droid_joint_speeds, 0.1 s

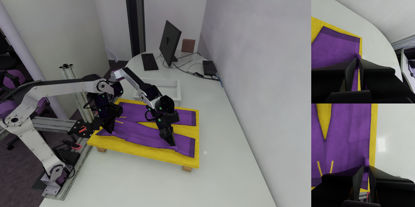R joints 56 92 73 -77 12 60, 178 -106 163, 12 -21 -97, -8 -98 20, 12. L joints -42 140 128 -36 0 -45, 467 -133 154, 49 -45 -74, -8 -87 48, 9. Camera 436 -492 679, -10 76 -64, 99 13 0

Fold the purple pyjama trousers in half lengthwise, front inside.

[0.12, 0.29, 0.73, -0.32, -0.15, 0.12, 1.00, 0.25, -0.45, -0.44, 0.09, 0.22, 0.07, 1.00]
